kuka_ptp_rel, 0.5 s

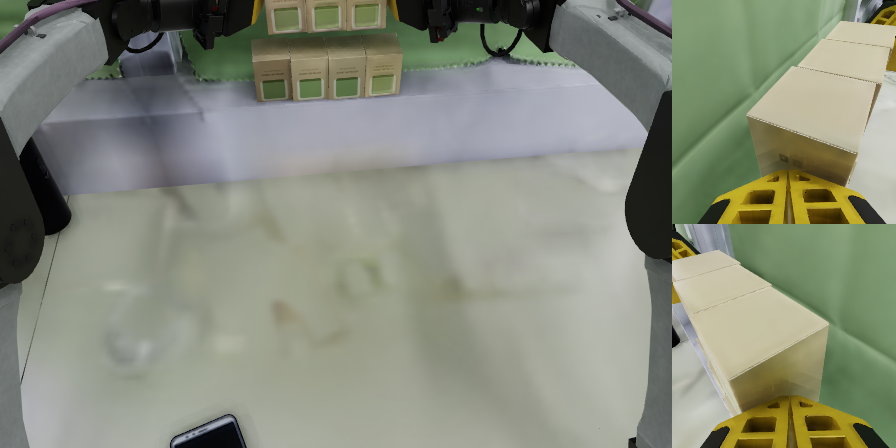R joints 10 122 113 -14 -45 -16, 559 -94 284, 52 81 -27, 84 -54 -1, 0. L joints -11 124 116 -14 46 17, 561 78 284, 49 -83 -27, -86 -51 0, 0. Camera -132 10 693, 63 -3 -77, -5 -100 0

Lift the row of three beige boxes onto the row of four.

R: PTP_REL {A1 -0.30, A2 0.71, A3 -5.31, A4 0.34, A5 1.44, A6 0.20}
L: PTP_REL {A1 0.30, A2 0.67, A3 -5.51, A4 1.09, A5 -1.60, A6 -0.40}
